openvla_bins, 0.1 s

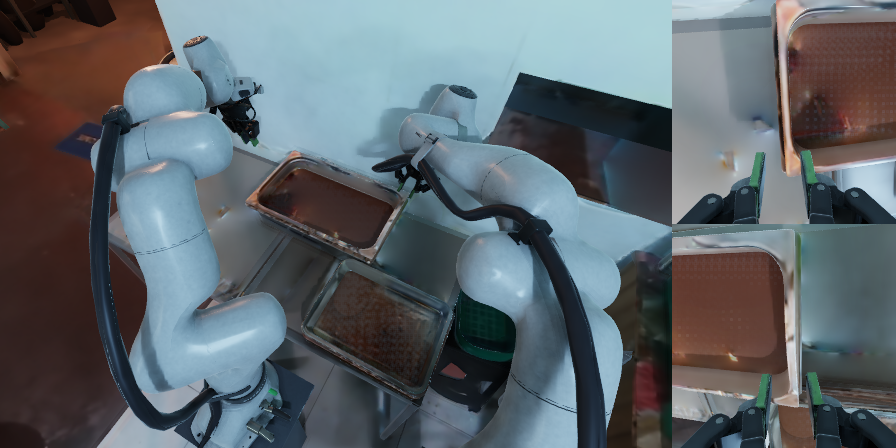R 211 -101 1074, -22 58 79, 85 50 -13, 34. L -282 -275 1179, 21 54 81, 85 31 -43, 34. Camera 1066, 0 -60 -80

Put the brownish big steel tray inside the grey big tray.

128 128 128 128 128 128 95 128 128 128 128 128 128 96
